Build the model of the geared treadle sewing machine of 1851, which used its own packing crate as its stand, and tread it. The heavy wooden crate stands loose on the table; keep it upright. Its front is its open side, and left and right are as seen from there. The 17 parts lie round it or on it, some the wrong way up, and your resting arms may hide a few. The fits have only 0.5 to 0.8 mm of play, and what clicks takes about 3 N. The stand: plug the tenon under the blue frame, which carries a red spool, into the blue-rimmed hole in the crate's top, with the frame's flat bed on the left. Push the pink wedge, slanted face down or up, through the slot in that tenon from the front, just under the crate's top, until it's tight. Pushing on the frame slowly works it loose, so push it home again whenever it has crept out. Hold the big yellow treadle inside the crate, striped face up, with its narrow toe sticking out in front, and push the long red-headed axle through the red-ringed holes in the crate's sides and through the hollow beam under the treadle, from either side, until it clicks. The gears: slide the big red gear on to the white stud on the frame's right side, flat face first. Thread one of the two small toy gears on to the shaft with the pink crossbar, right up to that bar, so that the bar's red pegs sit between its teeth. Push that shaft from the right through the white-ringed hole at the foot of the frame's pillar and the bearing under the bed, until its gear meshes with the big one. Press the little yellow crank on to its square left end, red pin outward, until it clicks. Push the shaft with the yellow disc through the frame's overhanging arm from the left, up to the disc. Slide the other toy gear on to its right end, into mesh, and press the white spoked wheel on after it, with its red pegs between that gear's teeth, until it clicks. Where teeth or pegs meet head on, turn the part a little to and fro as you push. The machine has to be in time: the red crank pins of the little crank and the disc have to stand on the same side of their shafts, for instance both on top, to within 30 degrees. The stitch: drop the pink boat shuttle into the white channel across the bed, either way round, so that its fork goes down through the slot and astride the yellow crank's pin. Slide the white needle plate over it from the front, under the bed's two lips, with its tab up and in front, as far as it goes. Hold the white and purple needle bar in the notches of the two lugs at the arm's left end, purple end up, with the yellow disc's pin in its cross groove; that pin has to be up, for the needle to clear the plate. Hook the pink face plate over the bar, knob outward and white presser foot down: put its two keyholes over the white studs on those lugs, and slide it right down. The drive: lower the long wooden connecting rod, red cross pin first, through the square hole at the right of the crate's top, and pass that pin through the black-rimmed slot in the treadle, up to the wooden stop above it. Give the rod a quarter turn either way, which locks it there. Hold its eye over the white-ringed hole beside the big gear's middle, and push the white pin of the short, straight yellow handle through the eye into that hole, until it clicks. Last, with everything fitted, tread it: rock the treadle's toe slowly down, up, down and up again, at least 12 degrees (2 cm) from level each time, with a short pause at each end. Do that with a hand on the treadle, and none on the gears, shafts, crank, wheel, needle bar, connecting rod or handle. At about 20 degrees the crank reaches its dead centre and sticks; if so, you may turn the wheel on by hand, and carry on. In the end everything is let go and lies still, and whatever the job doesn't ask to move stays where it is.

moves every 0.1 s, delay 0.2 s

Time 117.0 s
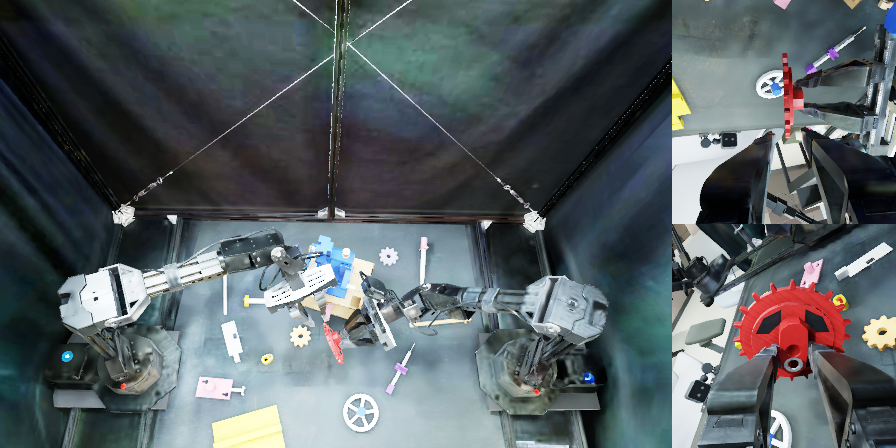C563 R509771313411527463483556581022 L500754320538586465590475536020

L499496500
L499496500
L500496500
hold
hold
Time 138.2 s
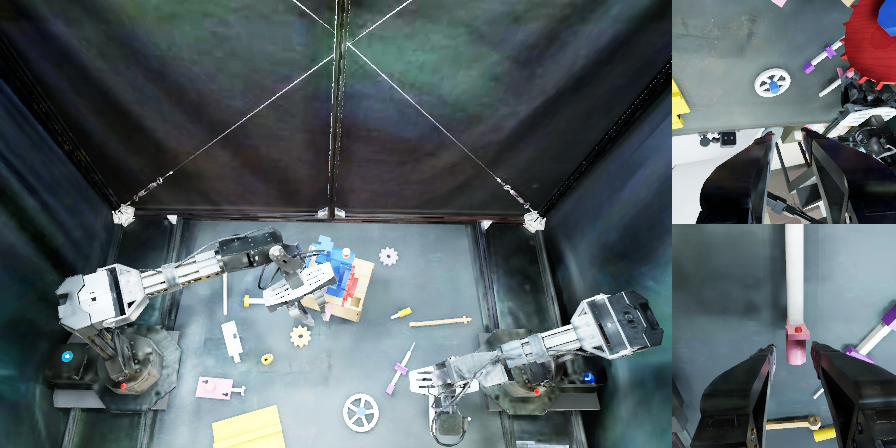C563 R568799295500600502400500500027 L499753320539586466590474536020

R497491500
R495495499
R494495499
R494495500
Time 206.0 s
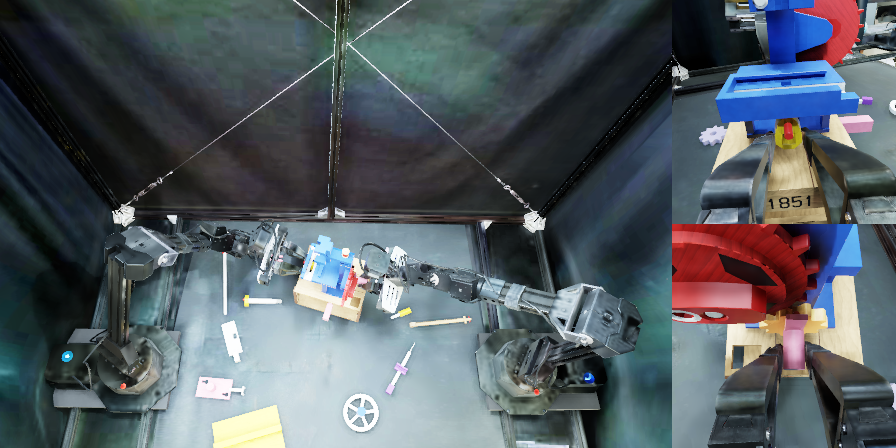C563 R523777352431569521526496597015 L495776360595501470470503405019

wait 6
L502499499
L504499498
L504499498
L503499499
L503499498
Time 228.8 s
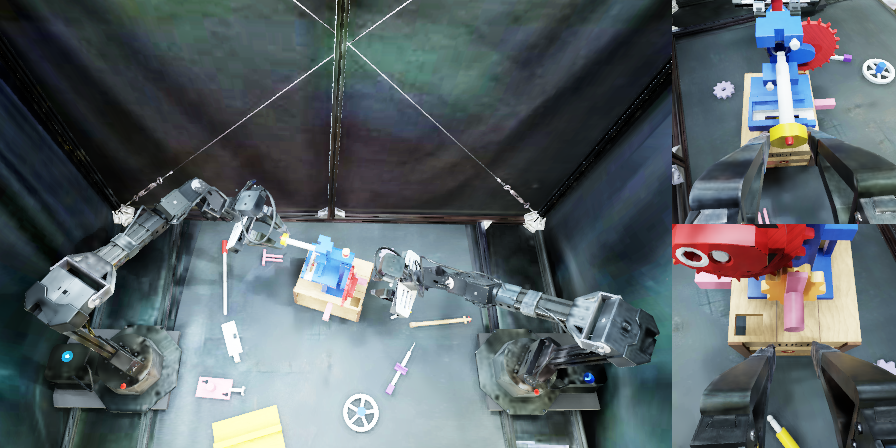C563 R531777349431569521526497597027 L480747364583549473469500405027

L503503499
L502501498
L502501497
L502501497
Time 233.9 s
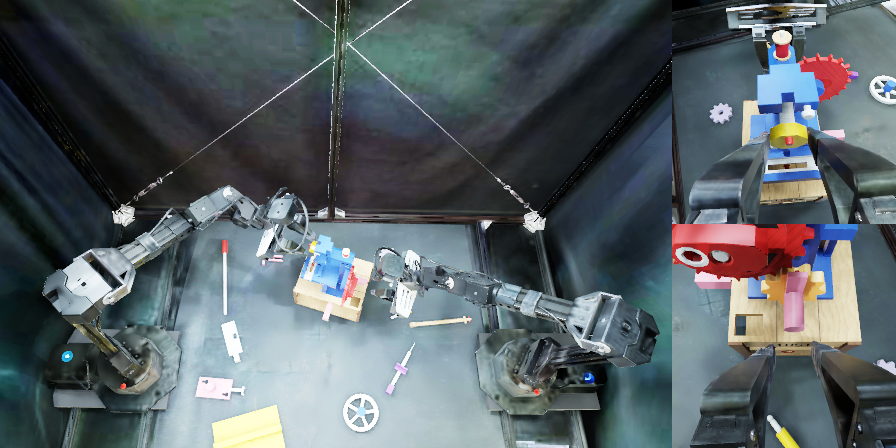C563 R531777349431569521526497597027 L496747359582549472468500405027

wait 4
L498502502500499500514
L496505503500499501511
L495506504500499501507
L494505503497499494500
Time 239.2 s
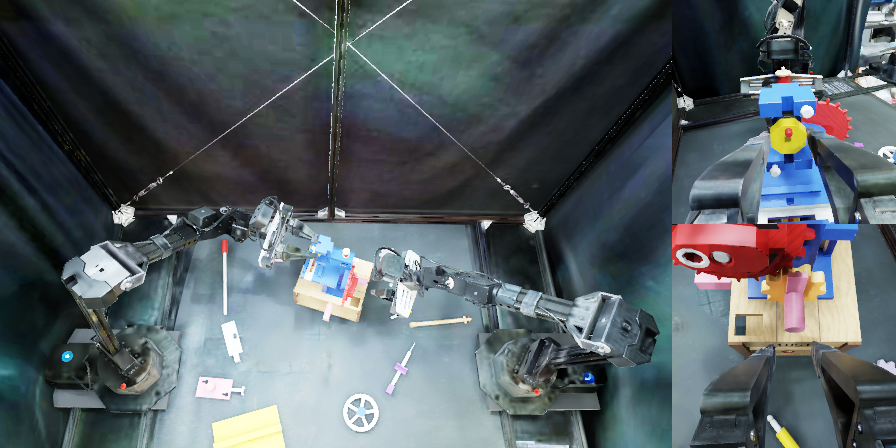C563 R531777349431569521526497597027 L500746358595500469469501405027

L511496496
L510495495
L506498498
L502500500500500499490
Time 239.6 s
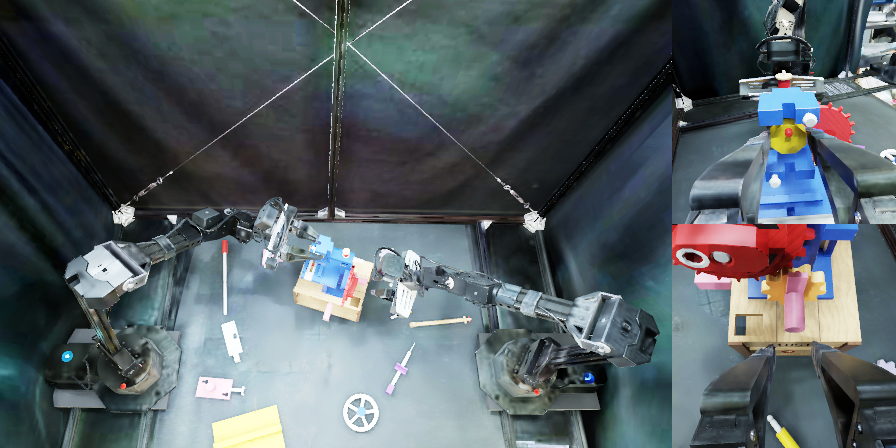C563 R531777349431569521526497597027 L502746357595500469469500405027

hold
hold
L501499498
L501499498
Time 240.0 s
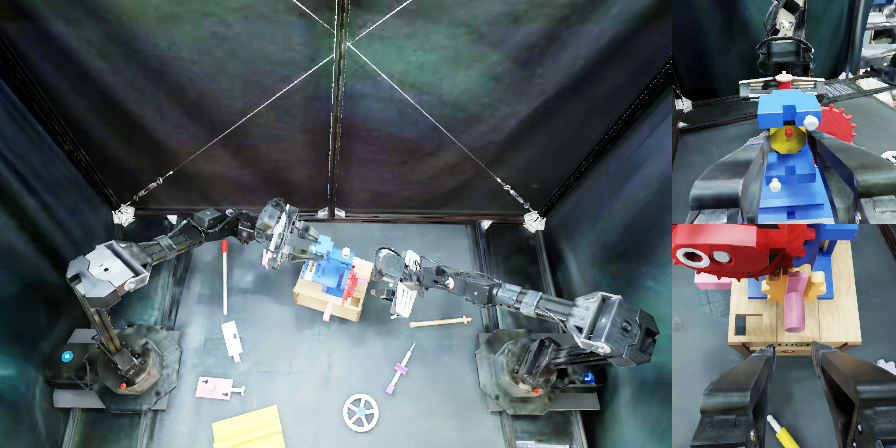C563 R531777349431569521526497597027 L503746357595500469469500405027

L501500498
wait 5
L500501500
hold
hold
hold
hold
R509488493489503500532
R517477487477506499532
R526473493471513493519
R532475501470519486500
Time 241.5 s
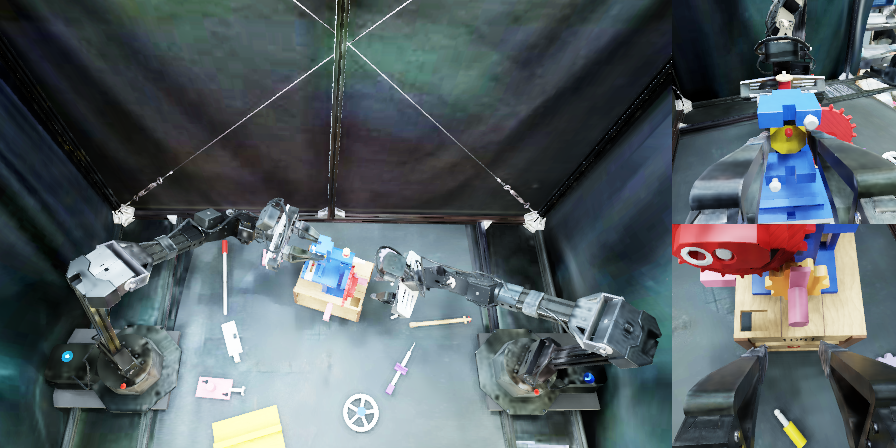C563 R532775347432571516528506596047 L503746357595499469469500405027

R531490516474524480500
R527501528478527476500
R518514542482530475500
R511522550485531475500
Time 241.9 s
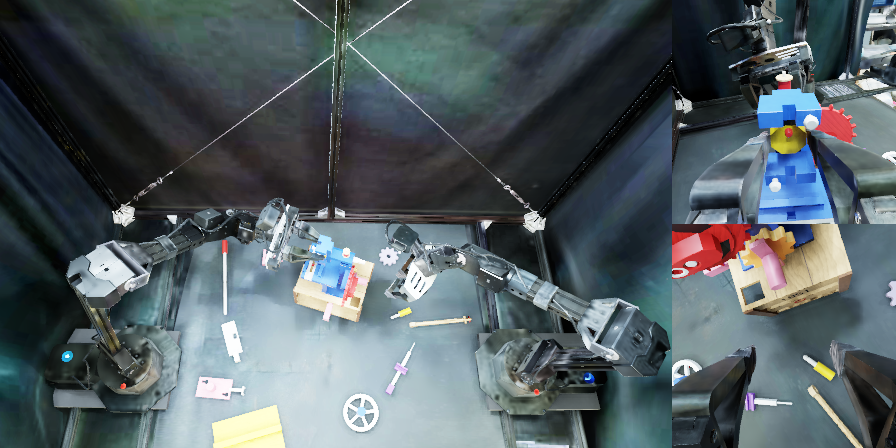C563 R543769348448586503556531577058 L503746357595499469469500405027

R504532556489531477500
R500539558492531478500
R500545554495528480500
R501546549497525482500
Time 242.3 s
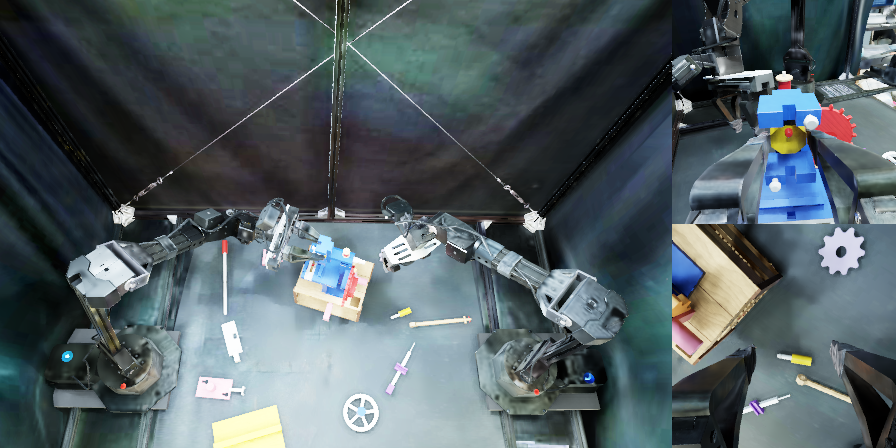C563 R546778365477597501588520542058 L503746357595499469469500405027

R503541535499518487500
R505536522500511491500
R503519512501505496500
R501507507501502498500
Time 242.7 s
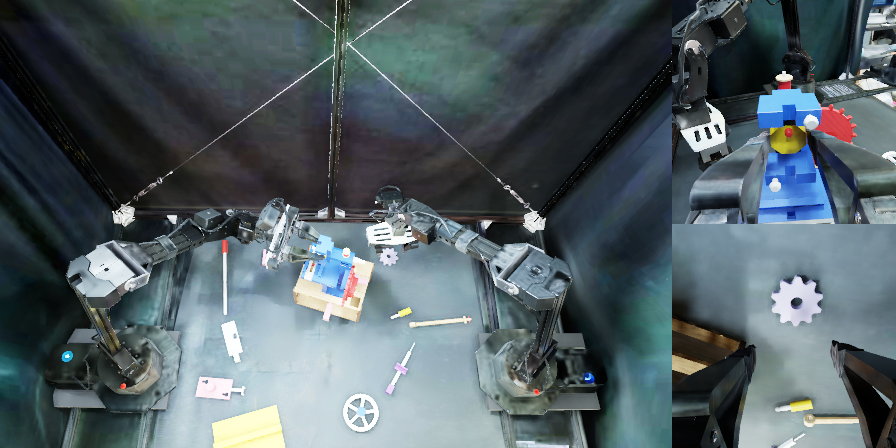C563 R546794379498600500599502515058 L503746357595499469469500405027

R500499505
R500497505
R500497504
R501497503
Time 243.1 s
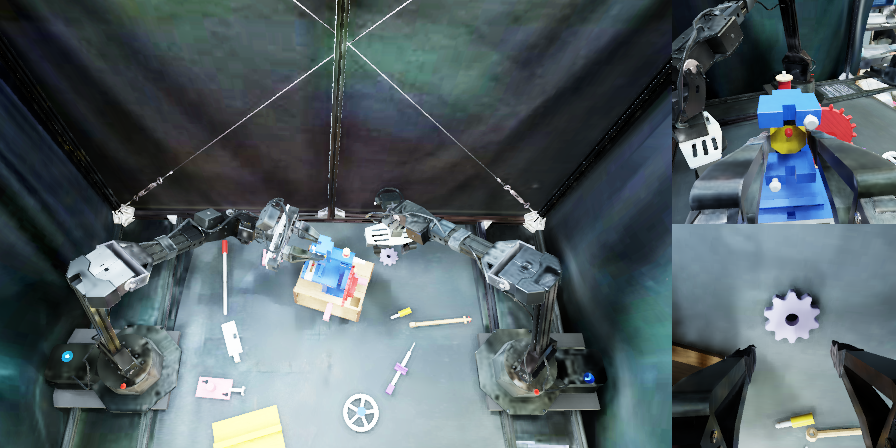C563 R547798380501600500599499512058 L503746357595499469469500405027

R501498502
R500498502
hold
hold
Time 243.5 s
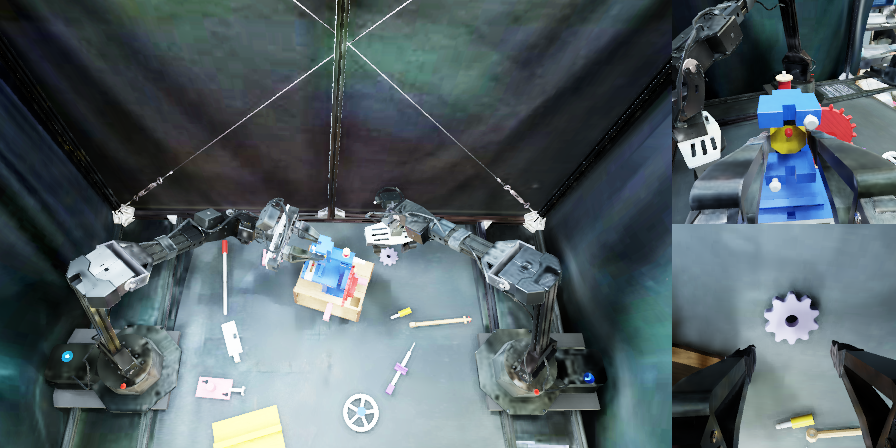C563 R547798381501600501599499512058 L503746357595499469469500405027

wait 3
R501509499
R502515498499500501500
R503521496
R505522494497499500500
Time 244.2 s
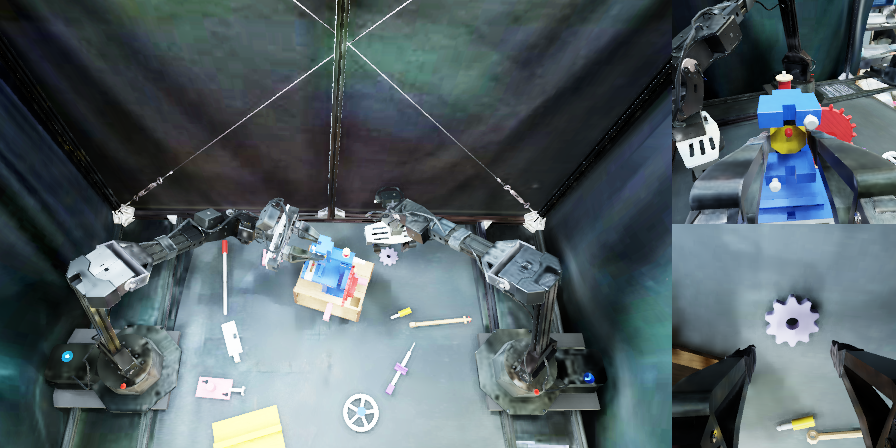C563 R546798381500600501599500512058 L503746357595499469469500405027

R505520494498498500500
R505517494
R504513495
R502512496
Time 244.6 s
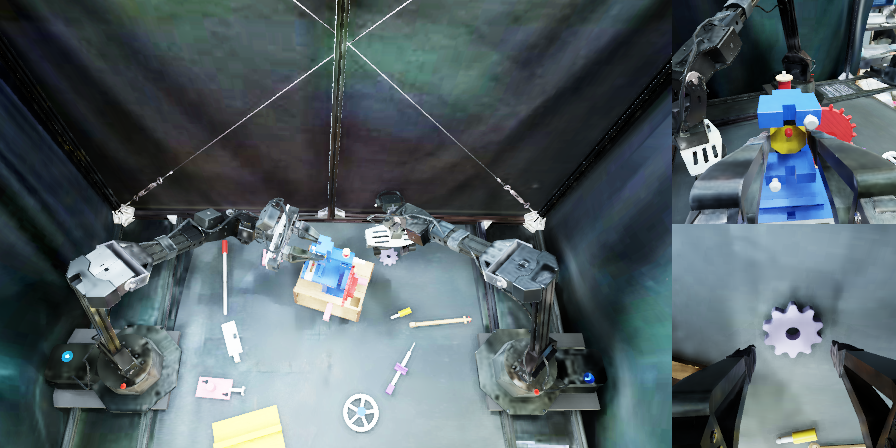C563 R547803381498600501599502512058 L503746357595499469469500405027

R501512498
R500512499499500500500
R499511501
R500509501
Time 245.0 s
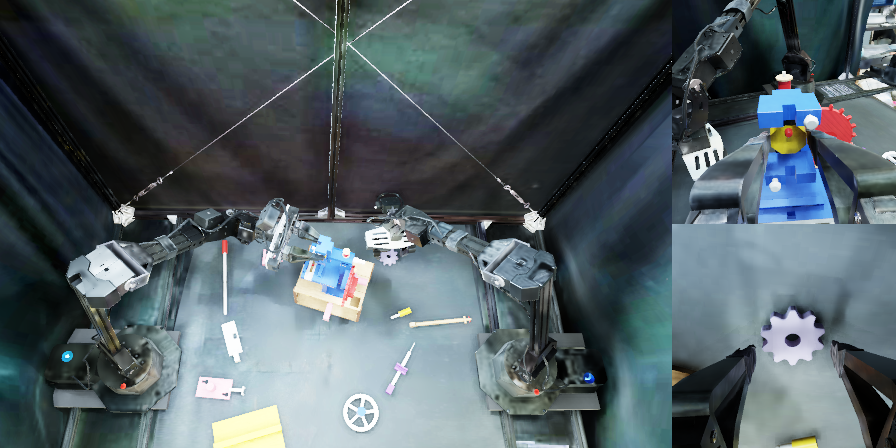C563 R547806381498600501599501512058 L503746357595499469469501405027

R501506499
R500504499
R500503498
R500503498
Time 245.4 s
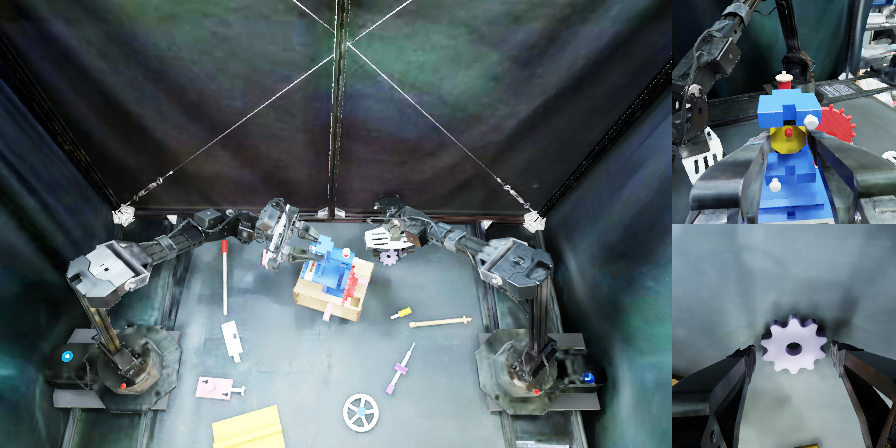C563 R547808382498600501599502511058 L503746357595499469469501405027

R500503498
R500503498
R500502499
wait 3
R501501500500500500482
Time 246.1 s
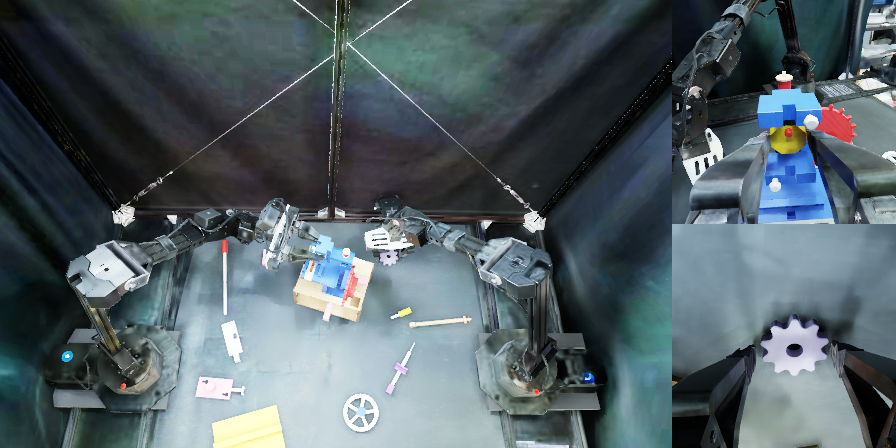C563 R547808382498600500599502512058 L503746357595499469469501405027

R500500499500500500482
R500500499500500500490
R501500499500500500492
R501500499500500500492
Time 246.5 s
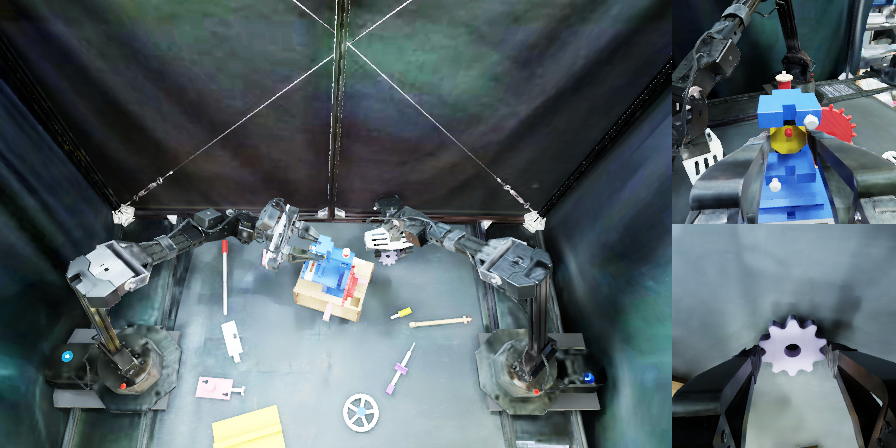C563 R547808382498600501599502512049 L503746357595499469469501405027

R501500500500500500492
R500485498505499501490
R500471496509498503490
R501456501522495510490
R501447505533492516490
R498447501537489522490
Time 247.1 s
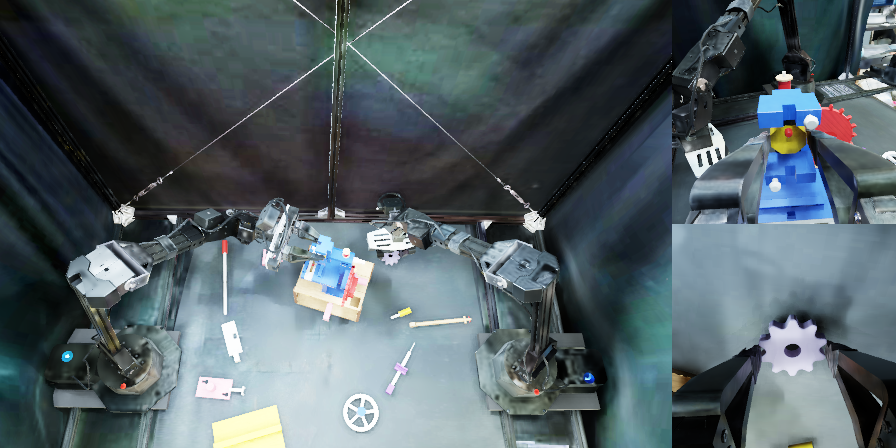C563 R548804381496600507599503513049 L503746357595499469469501405027

R496449493536486524490
R489451482533482526490
R483452474531479527490
R475450465528476528490
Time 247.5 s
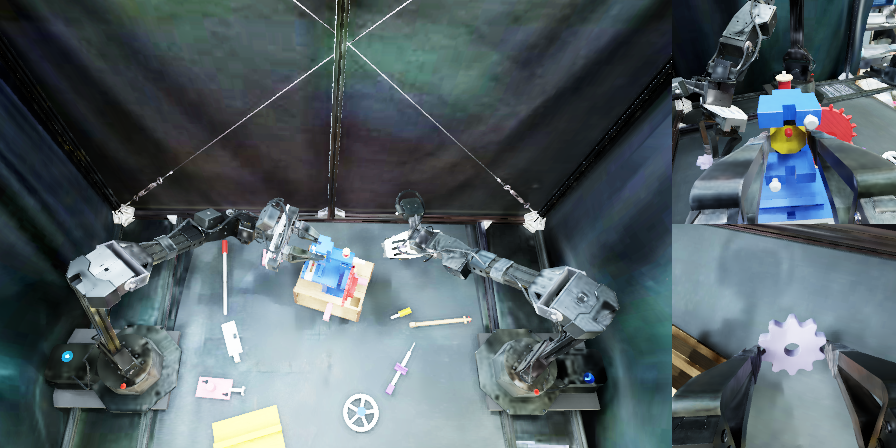C563 R548788381469584544593519530049 L503746357595499469469501405027

R471450459526473528490
R470448455524473528490
R471447453522474528490
R475448452520476527490
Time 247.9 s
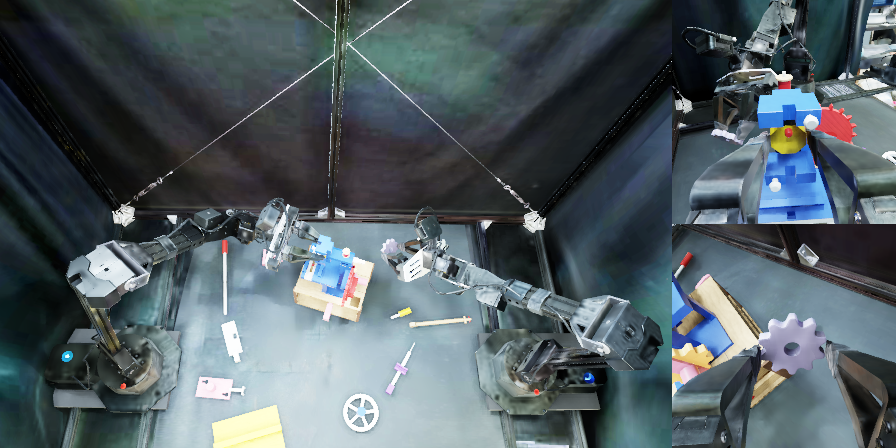C563 R541770370431550552571532563049 L503746357595499469469501405027

R478449450518477526490
R480460463513482521490
R479468477510487516490
R486484490505494509490
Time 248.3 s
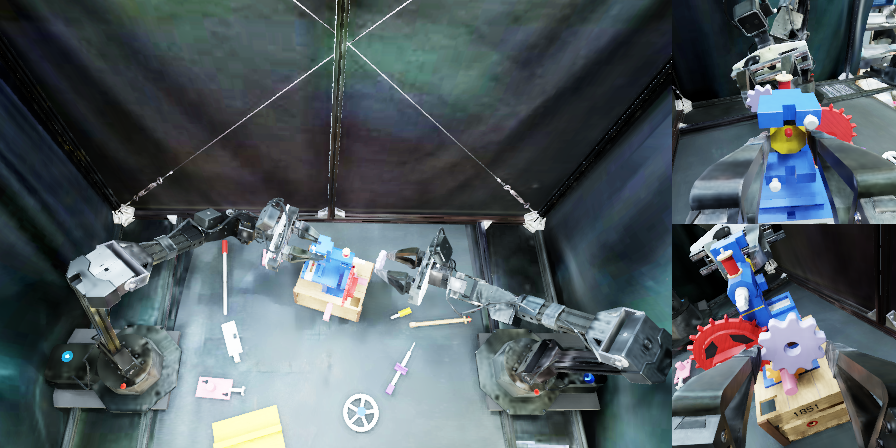C563 R533752354408513536538532587049 L503746357595499469469501405027

R491494497502497504490
R494497500
R495499502
R496499502
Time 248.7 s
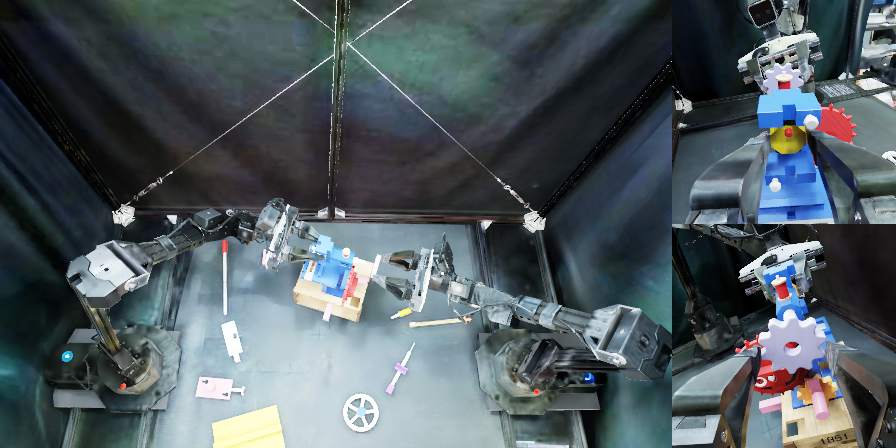C563 R529747350404501529528530591049 L503746357595499469469501405027

R496500502
R497499501
R498499501
hold
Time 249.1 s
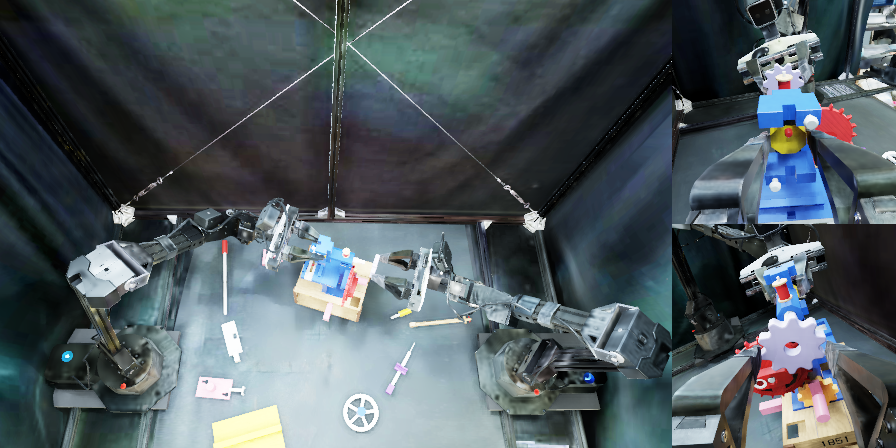C563 R529746350404501529528530591049 L503746357595499469469501405027

hold
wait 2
R497500501503499500490
R494501502506498500490
R495500502505499500490
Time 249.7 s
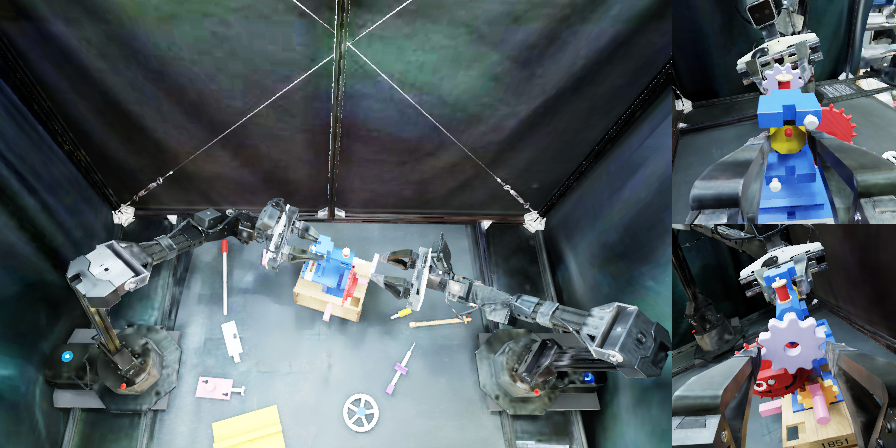C563 R528746350404500528527530592049 L503746357595499469469501405027

R495500502
R495500502
R496500500
R498500500
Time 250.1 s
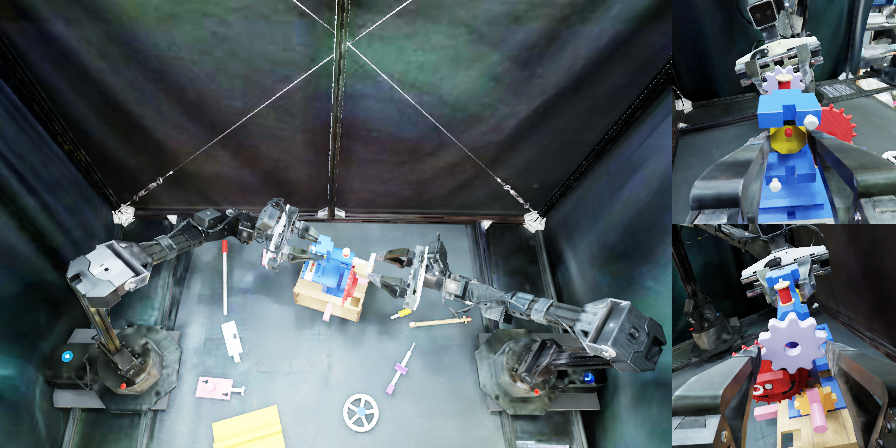C563 R526747351404499527526525593049 L503746357595499469469501405027

hold
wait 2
R498500501
R497501502500499500490
R496500501
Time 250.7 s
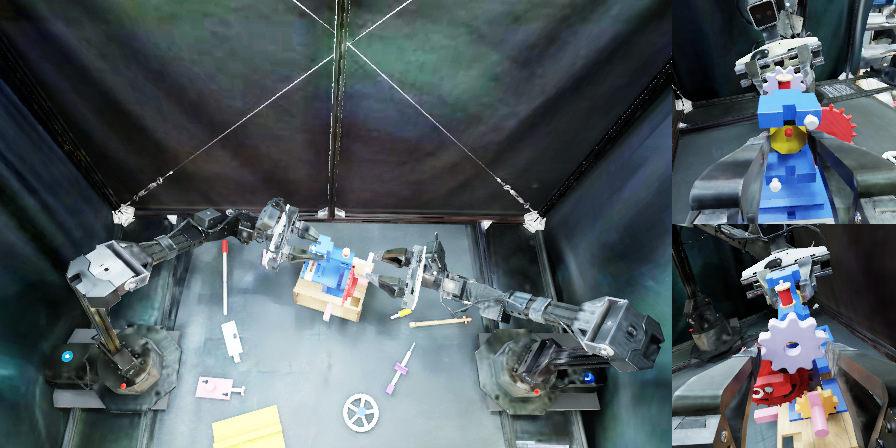C563 R525747351404499527526525593049 L503746357595499469469501405027

R497500501
R497499501
R497500501
R495500501
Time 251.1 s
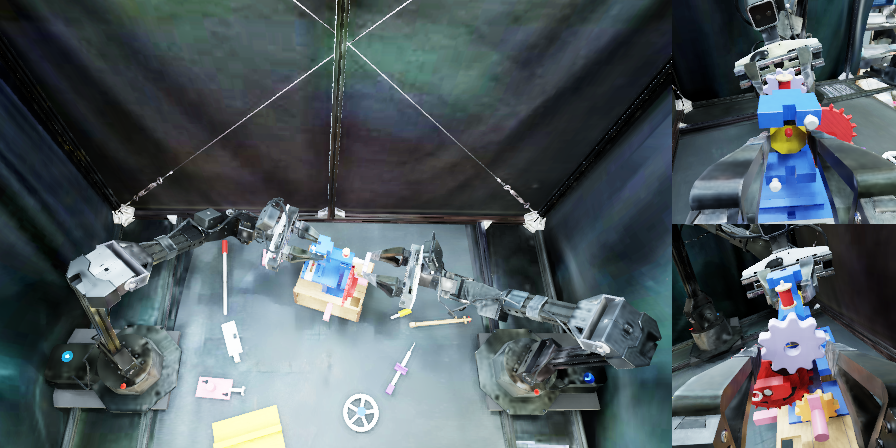C563 R524747351404499526525525594049 L503746357595499469469501405027

R494500502
R494500502
R494500501
R495499501
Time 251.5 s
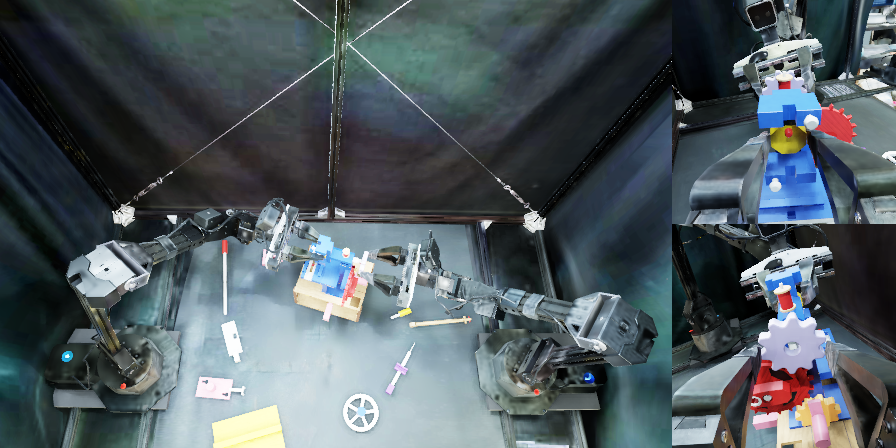C563 R522747352404499526525525593049 L503746357595499469469501405027

R496500500
R496499501
R496500501
R496500500
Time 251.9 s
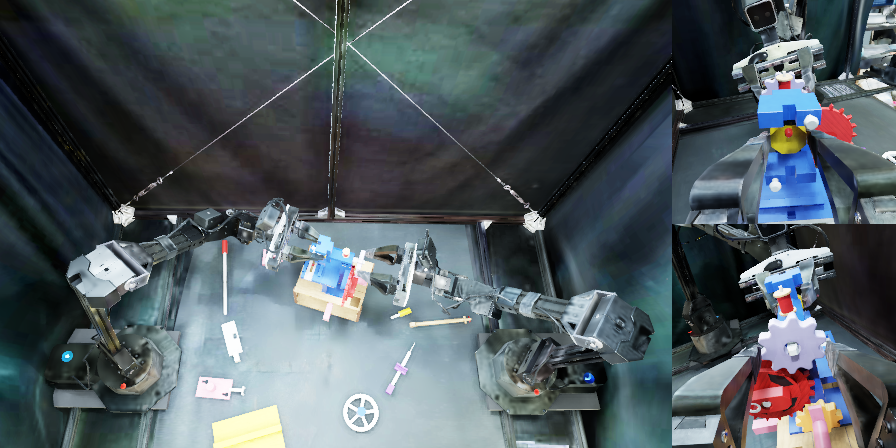C563 R521747352404499526525525593049 L503746357595499469469501405027

R496499500
R497500500
R497501500
R497501499
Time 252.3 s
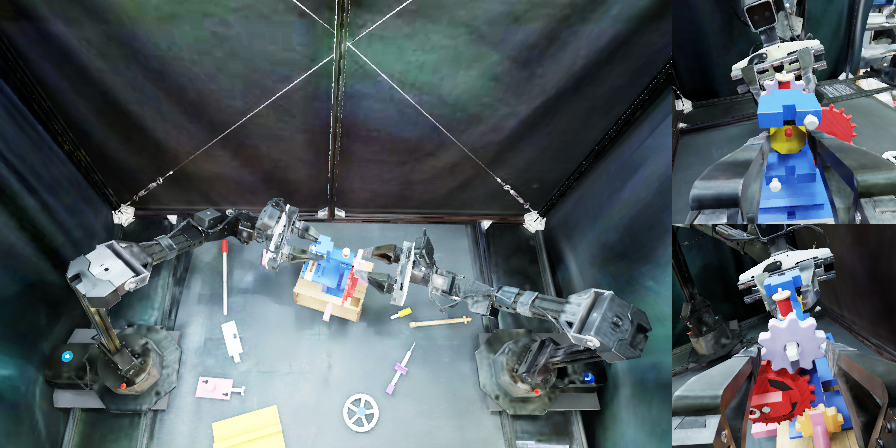C563 R519747353404498526525526593049 L503746357595499469469501405027

R497500500
R497500499
R497500500
R498500500
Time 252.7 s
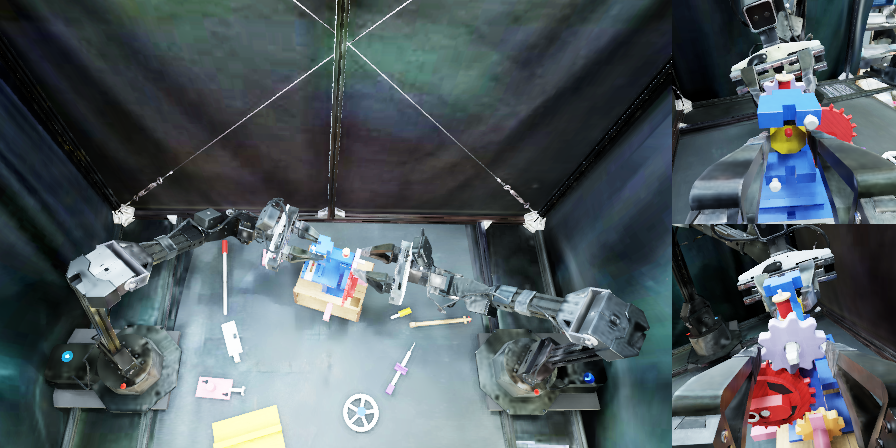C563 R518747353404498526525526593049 L503746357595499469469501405027

R498500499
hold
R500500500
hold
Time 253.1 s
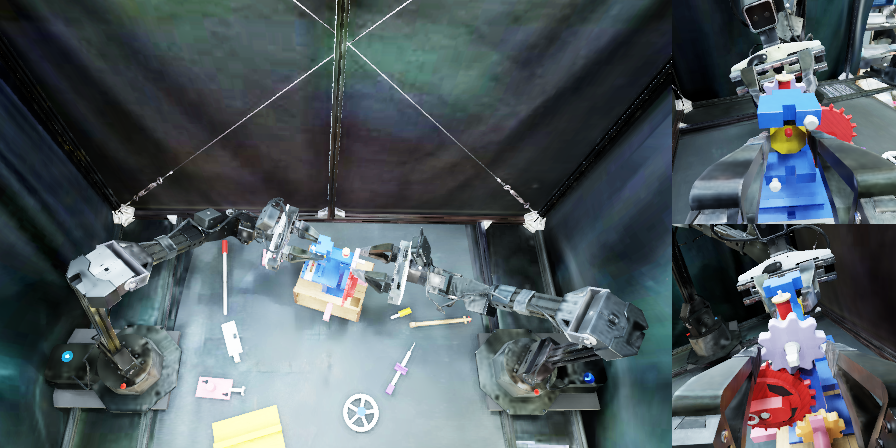C563 R518747353404498527525526593049 L503746357595499469469501405027

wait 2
R500499500496500501490
R500499500493500502490
R500499499494500502490
R500499499497500501490
hold
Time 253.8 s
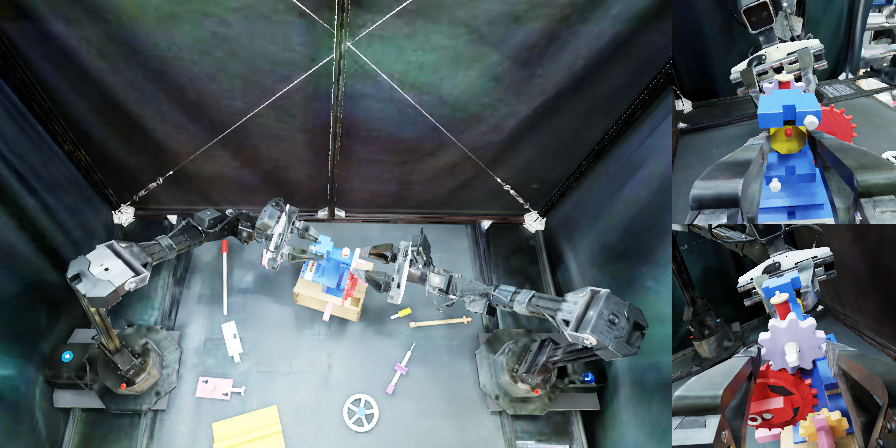C563 R518747353404499527525530592049 L503746357595499469469501405027

hold
hold
hold
R500499498
hold
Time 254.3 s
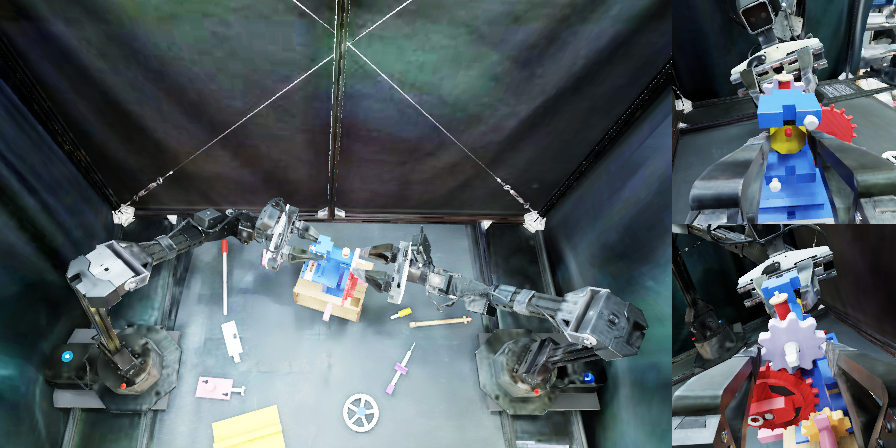C563 R518747353404499527525531592049 L503746357595499469469501405027

R501502502500501500514
R501505505500501499511
R509505503500501499508
R514503499
